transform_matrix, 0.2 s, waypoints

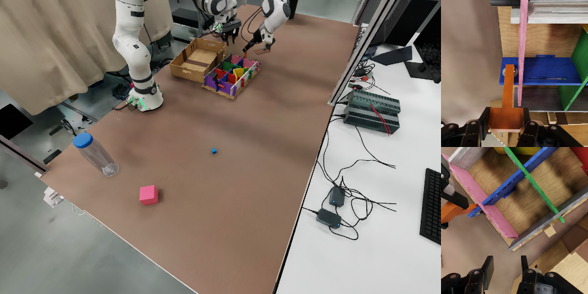R 233 87 164, 9 14 -99, -66 -73 -17, 40. L 344 107 140, -63 4 -78, -7 -100 1, 44. Camera 852 -1152 858, -30 50 -81, 88 48 -2
right matrix: 0.747 -0.659 0.090 0.233 -0.665 -0.734 0.142 0.087 -0.027 -0.166 -0.986 0.164; gripper: 0.040
left matrix: 0.773 -0.065 -0.631 0.344 -0.055 -0.998 0.036 0.107 -0.632 0.008 -0.775 0.140; gripper: 0.044

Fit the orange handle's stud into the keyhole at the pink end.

right matrix: 0.747 -0.659 0.091 0.233 -0.664 -0.734 0.142 0.087 -0.027 -0.166 -0.986 0.164
left matrix: 0.769 -0.075 -0.635 0.342 0.082 -0.973 0.214 0.086 -0.634 -0.216 -0.743 0.137; gripper: 0.005
